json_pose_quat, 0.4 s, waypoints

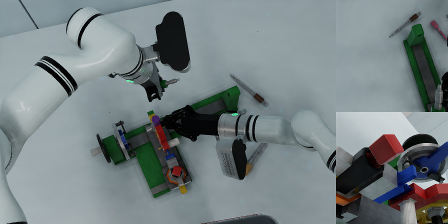R 350 -21 96, 40 77 -50, 69 11 72, 13. L 402 -9 229, 6 -25 -97, -99 9 -8, 15. Camera 112 49 1063, 26 -7 -96, -26 -97 0
{"right": {"position": [0.350, -0.021, 0.096], "rotation": [0.029, -0.442, -0.743, -0.501], "gripper": 0.013}, "left": {"position": [0.402, -0.009, 0.229], "rotation": [0.063, 0.666, -0.735, 0.111], "gripper": 0.015}}

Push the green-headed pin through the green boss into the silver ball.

{"right": {"position": [0.350, -0.020, 0.096], "rotation": [0.029, -0.441, -0.744, -0.501], "gripper": 0.000}, "left": {"position": [0.414, -0.001, 0.231], "rotation": [0.012, 0.558, -0.825, 0.091], "gripper": 0.000}}
